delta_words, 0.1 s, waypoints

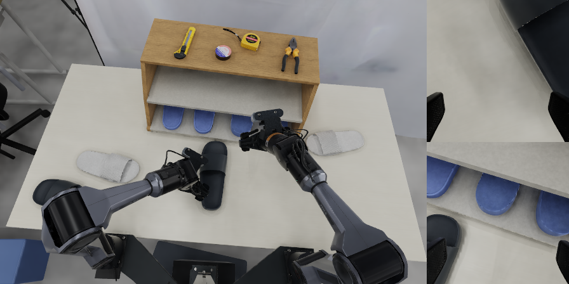R 166 701 345, -10 82 57, 99 0 16, 99. L -69 814 223, -6 99 16, 86 13 -49, 98. Camera 893, 3 91 42, 100 -3 0

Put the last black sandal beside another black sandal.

R right 0 tipnear 1 open 1 L left 60 up 10 near 10 tipnear 4 cw 12 tipleft 5 open 1
